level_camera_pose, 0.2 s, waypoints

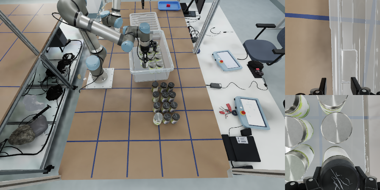R 10 821 837, 0 100 0, 1 0 -100, 58. L -10 900 1934, 0 100 -1, 10 -1 -99, 44. Camera 997, -1 87 50, 100 2 0
R503705459500600500501500400058 L498725733500600499510499401044

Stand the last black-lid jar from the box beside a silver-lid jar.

R502683453500600500506500400017
